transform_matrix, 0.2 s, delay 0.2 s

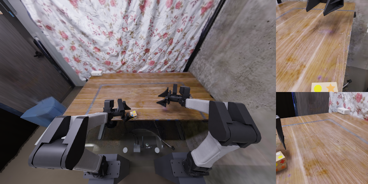R 416 -140 122, 37 91 -18, 93 -38 -1, 74. L 326 98 61, 30 -89 -34, -95 -30 -5, 74. Camera 11 36 644, 69 0 -72, -2 -100 -1
right matrix: 0.080 0.927 0.367 0.416 0.160 -0.376 0.913 -0.140 0.984 -0.014 -0.179 0.122; gripper: 0.074
left matrix: 0.052 -0.953 0.299 0.326 -0.338 -0.298 -0.893 0.098 0.940 -0.055 -0.337 0.061; gripper: 0.074

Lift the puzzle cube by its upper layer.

left matrix: 0.112 -0.951 0.289 0.327 -0.337 -0.310 -0.889 0.086 0.935 0.002 -0.355 0.047
